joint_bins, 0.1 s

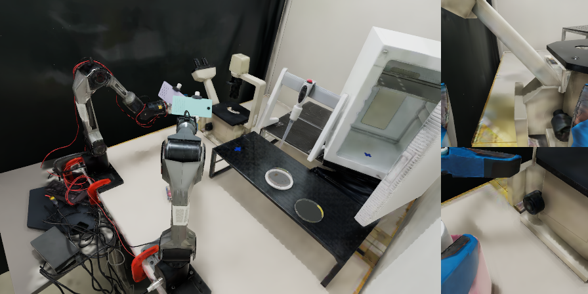R joints 50 96 -70 -7 7 144, 356 152 245, 57 68 -46, 76 -64 0, 47. L joints 3 92 -32 3 -52 141, 511 297 242, 99 2 -11, 2 -100 -9, 139. Camera -225 -589 855, 59 54 -60, 73 -67 12

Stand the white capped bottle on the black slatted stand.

128 128 128 131 128 124 5 128 128 128 128 128 128 255
